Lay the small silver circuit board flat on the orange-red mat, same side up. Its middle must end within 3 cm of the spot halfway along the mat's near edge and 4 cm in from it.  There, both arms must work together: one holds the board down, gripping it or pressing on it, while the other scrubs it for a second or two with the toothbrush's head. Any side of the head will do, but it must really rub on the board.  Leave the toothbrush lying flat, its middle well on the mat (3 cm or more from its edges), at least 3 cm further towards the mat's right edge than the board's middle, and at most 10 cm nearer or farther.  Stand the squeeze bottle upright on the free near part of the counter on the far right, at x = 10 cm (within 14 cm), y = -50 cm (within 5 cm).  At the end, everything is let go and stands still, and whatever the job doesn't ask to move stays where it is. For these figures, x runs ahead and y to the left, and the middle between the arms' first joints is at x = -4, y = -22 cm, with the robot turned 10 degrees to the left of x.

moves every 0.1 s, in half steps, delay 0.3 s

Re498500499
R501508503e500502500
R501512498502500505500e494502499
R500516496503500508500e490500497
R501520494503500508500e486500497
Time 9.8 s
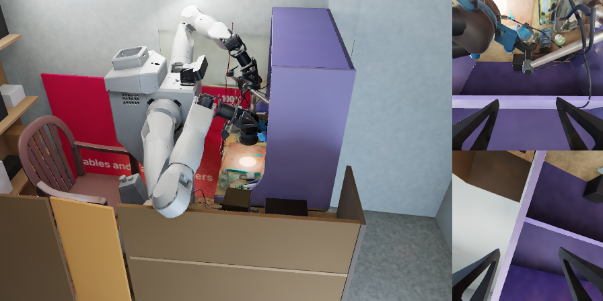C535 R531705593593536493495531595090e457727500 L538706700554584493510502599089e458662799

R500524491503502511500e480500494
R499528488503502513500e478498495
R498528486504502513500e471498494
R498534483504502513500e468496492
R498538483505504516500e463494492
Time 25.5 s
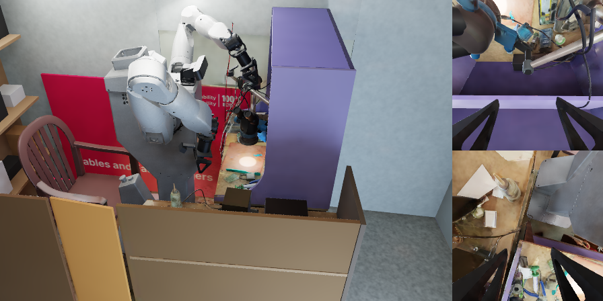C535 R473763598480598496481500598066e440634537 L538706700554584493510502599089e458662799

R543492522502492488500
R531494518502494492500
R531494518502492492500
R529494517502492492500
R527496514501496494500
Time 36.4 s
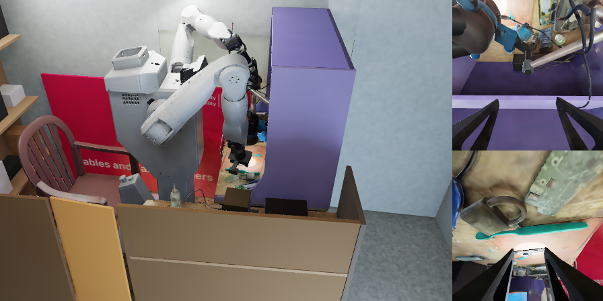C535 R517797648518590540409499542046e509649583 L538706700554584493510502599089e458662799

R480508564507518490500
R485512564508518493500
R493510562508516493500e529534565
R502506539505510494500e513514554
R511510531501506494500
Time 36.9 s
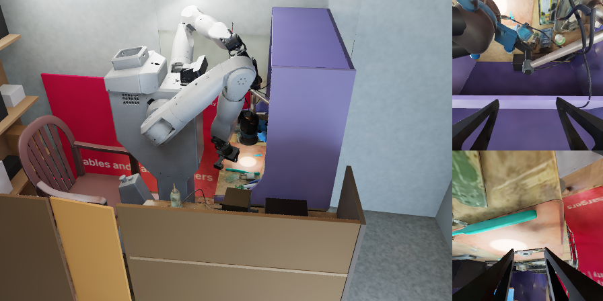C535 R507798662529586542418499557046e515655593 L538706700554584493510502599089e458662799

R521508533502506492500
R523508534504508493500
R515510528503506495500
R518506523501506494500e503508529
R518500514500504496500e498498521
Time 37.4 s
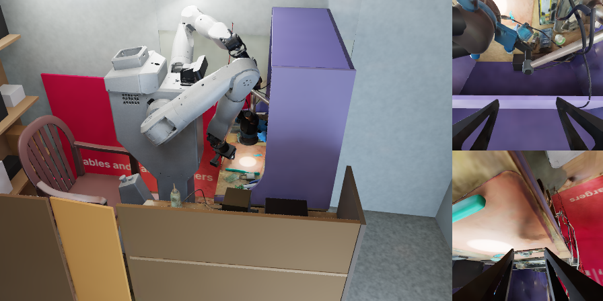C535 R506801671532584543421499561046e520660603 L538706700554584493510502599089e458662799

R522500514
R523504512501504494500
R525506513501504494500
R522508514502504496500
R520506513
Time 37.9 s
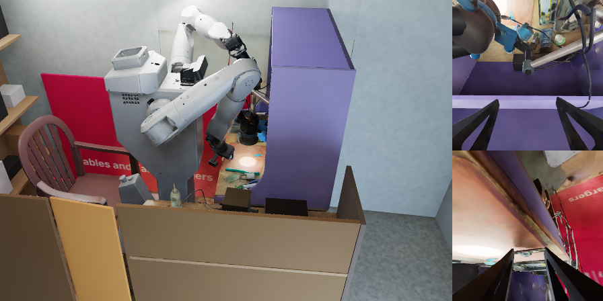C535 R505804674533584543421499562046e521663609 L538706700554584493510502599089e458662799

R522500509503504495500
R521500511503504495500
R521500511
R522500509
R522500509
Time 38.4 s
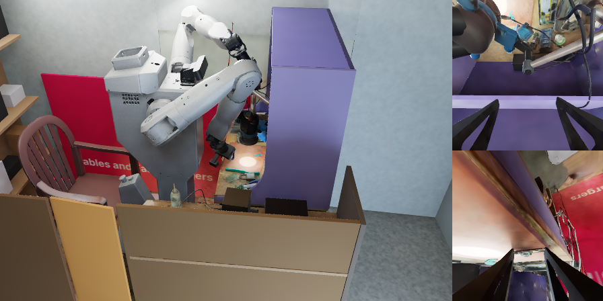C535 R505804675534584543422499562046e522664610 L538706700554584493510502599089e458662799

R521500511
R521500511
R521500511
R521500511
R522500509
R522500509
R521500511
R521500511
R521496511
R521494511
R521494511
R521494511
R521494511
R522494509
R521494511
R521494511
R521494511
R522494509
R522494509
R521494511
R521494511
R522494509
R521494511
R511494506501500498500
R502494501
R502494501
R512490502
R524484506498504495500
R528486510501504494500
R535490511501504494500
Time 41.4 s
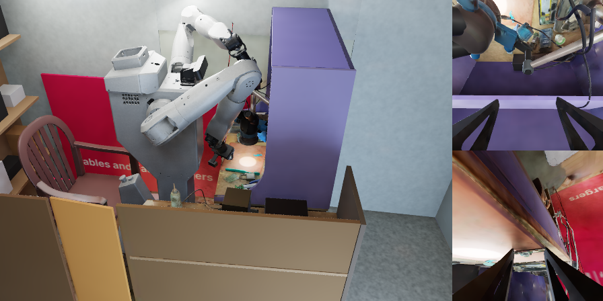C535 R503804675532584543421498562046e522664610 L538706700554584493510502599089e458662799

R536496509501504494500
R533500510501504494500
R526504507501504494500
R523502503500504496500
R520500501
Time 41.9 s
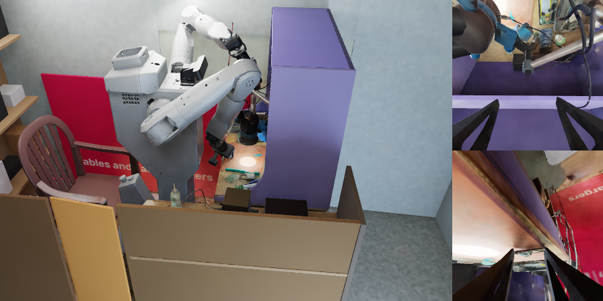C535 R505804676532584543421499561046e522664610 L538706700554584493510502599089e458662799

R521496502500504496500
R523496503501504494500
R521496504501504494500
R519496503
R517498502
R504498502
hold
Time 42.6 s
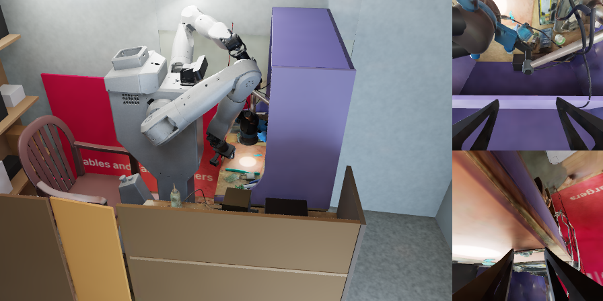C535 R507804676535584542422501563046e522664610 L538706700554584493510502599089e458662799

hold
hold
hold
hold
R500500500500500500514 L492516489502500501495
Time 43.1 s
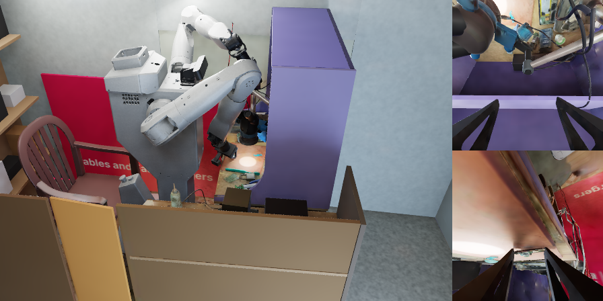C535 R508804677535583543422501563046e522664610 L538706700554584493510502599089e458661799

R500500500502500501512 L482530477505500503495
R499492497499500502507 L467548472508502506486
R499484493 L458556469509504509489
R497484492 L461550475507504508494
R499478479497508505495 L456548480509506509491
R496476464494516508495 L449550485510508512491
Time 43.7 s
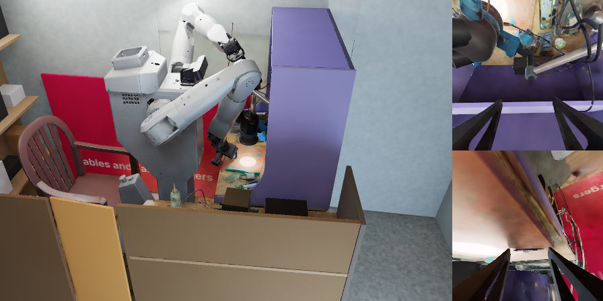C535 R507804676534584542422500563057e521663609 L533713695552585496511499599073e459656795

R496474464495516506500e480466469 L451544486508508511495
R499478468496518507500e481472476 L448542491507508513491
R500484466496522507500 L443542493507510513491
R498488470498520508500 L444542496507510513495
R503490472499524506495 L446546495507510513493
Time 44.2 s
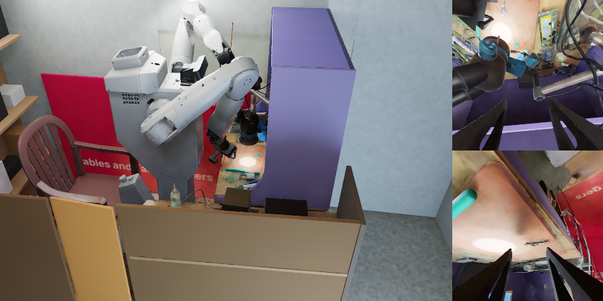C535 R507799669535587534431499572052e519659602 L522723692544590499516494598060e460651791

R505494473499526506495e492490485 L446552495507510513493
R504496479499522506495e490486497 L454548497505508512500
R505494482502522505495 L464554495504506509495
R507494477502526505500 L471562492503506508495
R506496480502524505500e493492492 L476558494505506507500
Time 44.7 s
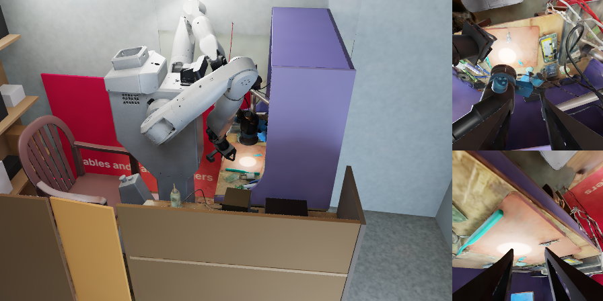C535 R506797661535590525448496585045e517656596 L509736690534594500526491596046e464649788

R505498482502524505500e493490501 L480564494503506508500
R505500482501522503500 L491568491500506504500
R507498481499522502500 L490570493502504505500
R507498483502524501500 L487574495503504508492
R507500483503526499500e497496501 L490576493502506505492
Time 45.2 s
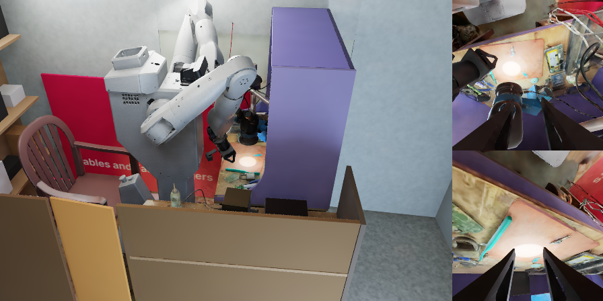C535 R507796657536591519466494594042e516655595 L506748687531595498530491595043e473647783

R503502486504522502500e497494510 L489574494500504504500
R504502484502522501496 L488576494501504507500
R510500480501526498496 L489578494501506507500
R508502484501524498500e502502501 L490574493501506507500
R504504484503524499500e501500507 L490576493500506504494
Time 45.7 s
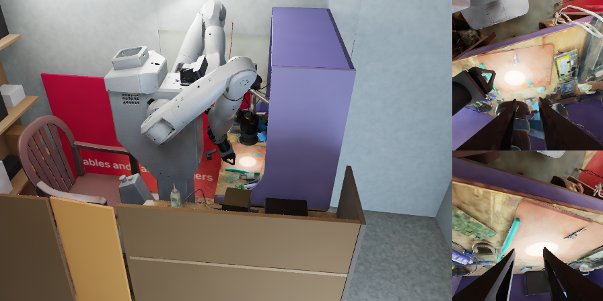C535 R509796653539591513486492599041e516655593 L505765685529596497534493594034e490648773

R507502483504526497500 L492576489498508504494
R507502483501522498500 L493566492499506502500
R506504485501522498500e502500505 L494560490497508501500
R506504485502524501500e499496515 L495552488496510498500
R506502488501518498500 L498546490495508497500
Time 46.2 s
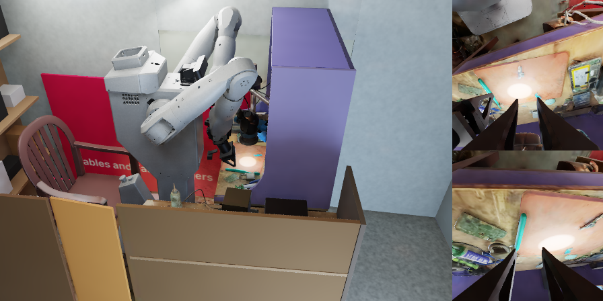C535 R511796648543590504511490599038e516656593 L503783682527596493540495591029e509655762

R507500490501514498500 L494536495497506501500e532504451
R505500496501508498500 L497528494496506498500e524494449
Re487478534 L504520493497510494500
Re483472545 L502520492496510495500
L499520497496504498500e517500464
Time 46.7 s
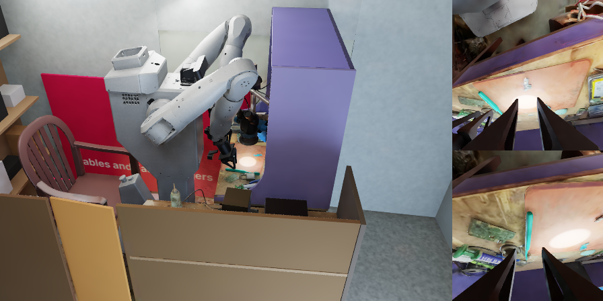C535 R512797645543590500524489597038e516656595 L503792680529595487546498589029e519660753

R504498502 L501516494496504498500e515492454
L503514495498508495500
Re487482529 L504514493496508495500
Re486480536 L499514497
L497508501e507494470
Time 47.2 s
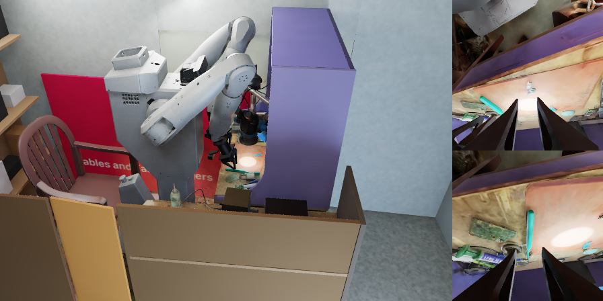C535 R512797644544590498524490597038e515653599 L503795678532593482551499586029e523659745

Le503488472
L504500502
L504500500
hold
hold
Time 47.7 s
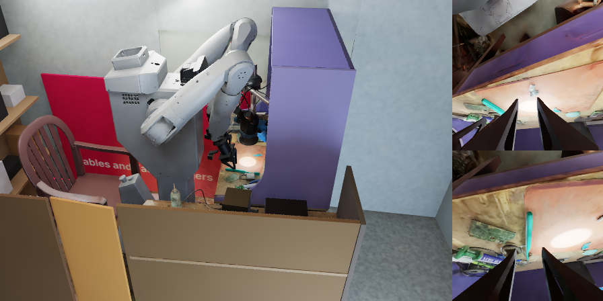C535 R512797645543590499523490597038e514652602 L503797678531593480553501585029e524659740

hold
hold
hold
R504510502499500502495 L504510502500498496495
R505520503501502503495 L509520505501496494495
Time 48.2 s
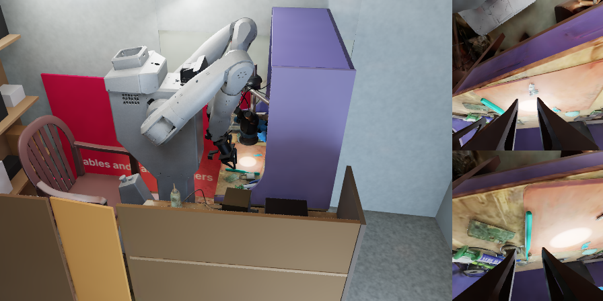C535 R512797645543590499523490597038e514652602 L503797678531593480552501585029e525659739

R504516502502502501495 L502520505
R500516500499500502493e506508519 L498518504e514500455
R500516500499500502495e502504526 L504514502499498497500e511496447
R500518500 L505516503
R503516504 L504516502501500498500
R502510501499502502500 L500514504e509504466
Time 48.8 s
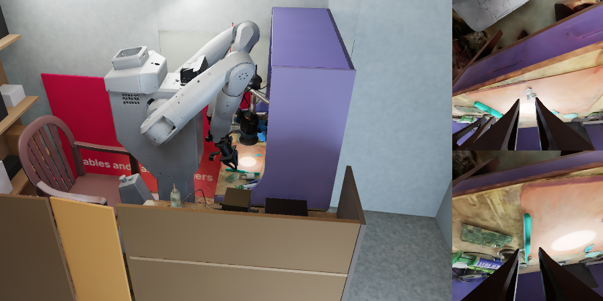C535 R513801645542591499524490596027e515654604 L505800678535592481550499587024e528661734

R497510501 L498512504e508498459
R497510501497500501500e501504521 L497510501
R497512501e501504523 L501508498
R497510501 L498510499
R497506501499500502495 L497506501502500501495e505502478
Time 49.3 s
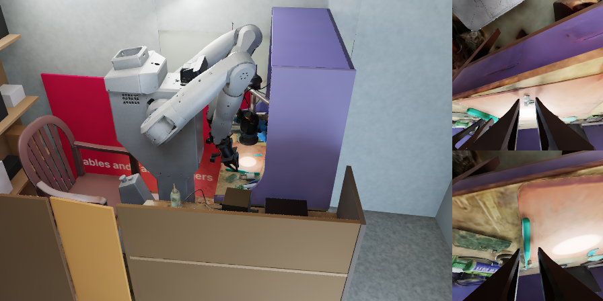C535 R514803645542591498525491596027e516655607 L506803679536591481550498587024e530661726

R498504499499502502495 L497504501502500501495e501498480
R498502499500500500492 L497502501500500500492
R498502499500500500492 L496500498500500500492
R496502498500500500492 L496502498499500502493
R498502499500500500493 L495502497499502502495
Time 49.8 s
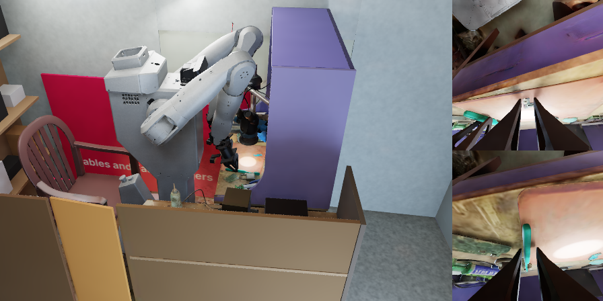C535 R514804646542591497525492597020e516655610 L506804679537591483549497587017e530662723

R500500500500500500495 L495502497499502502495
R500500500500500500495 L496502495499502502495
R500500500500500500495 L496502495499502502495
R500500500500500500495 L494502495499502502495
R500500500500500500506 L494502495499502502506
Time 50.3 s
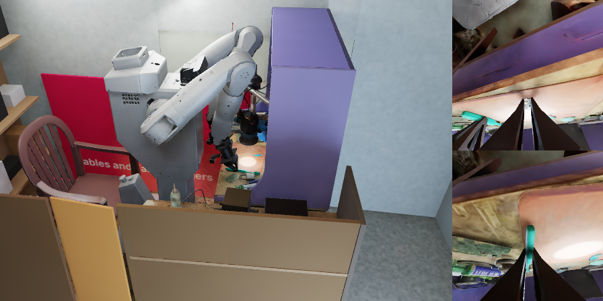C535 R514804646542591497525492597009e516656610 L506804680538591483548496588010e530661723

L496502495
L496502495
L494502495
L494502495
L496502495
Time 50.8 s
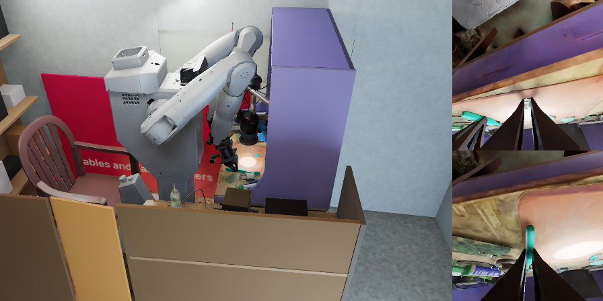C535 R514804646542591497525492597009e515654610 L506804680538591483548496588010e530661723

L496502495
L494502495
L494502495
L496502495
L494502495
L494502495
L494502495
L494502495
R499484502498494504490 L494498495499502502490
R496466503496486507491 L494492495
R495460502496474507492 L496490495499510502491
R499460506498466504492e461452480 L499488497497516501491
R494476503498464504492e479474476 L503490504501522498491e477460466
R492488503499466502492 L503494508503526499491e478460450
R487496503499464502492 L502500505504524497491
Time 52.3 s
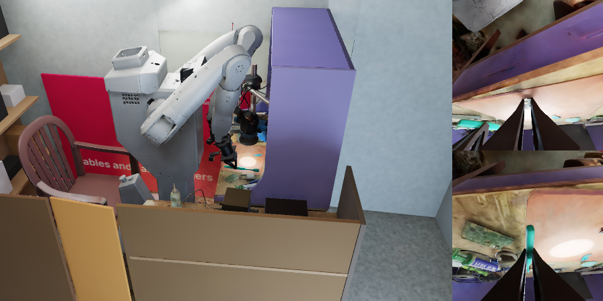C535 R512799646537593501508495600009e510648610 L506803678535591479554499584010e529659721

R487496504498462504492e492492485 L503504506502514496491
R489494503498462504492e498496470 L502510505501506498491
R491494504501466503492 L501512503
R487496503498466504492 L503508499
R485496503496462503492e496496482
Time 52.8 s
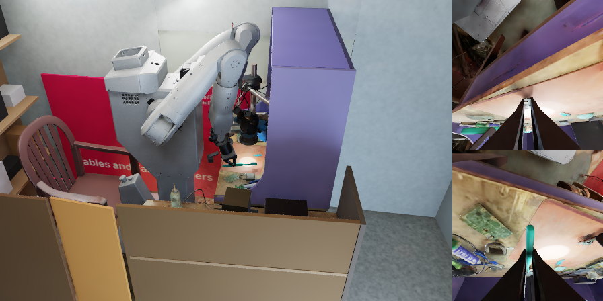C535 R510797647532594513474496596009e506644606 L505804679531592474567498574010e526654715

R491494504497462501492e500500469 Le500498487
R491496504499466502492 Le498498486
R485500503498466504492
R481500506497462501492e500502487
R483498507498462499492e505506473
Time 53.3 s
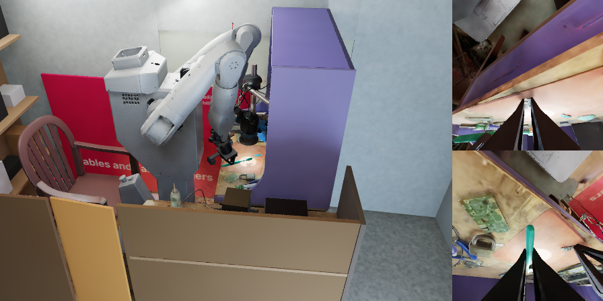C535 R506796649524595521444496583009e506643601 L505804679532591474567498574010e527655714

R483498507501466503492
R479502510500464504492
R481502506497464501492
R484504505498466499492e508510484
R489504503498472499492e515516472
